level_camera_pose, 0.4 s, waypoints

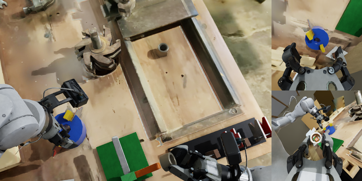R 86 624 34, -94 -19 27, 9 63 77, 39. L -204 693 128, 12 99 11, 63 1 -78, 119. Camera 798, 0 95 32, 100 0 0
R522656258406481527509563577039 L449673282512599511563501422119

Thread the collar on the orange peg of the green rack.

R521656258406481527509563577000 L449674282512599510563500422120
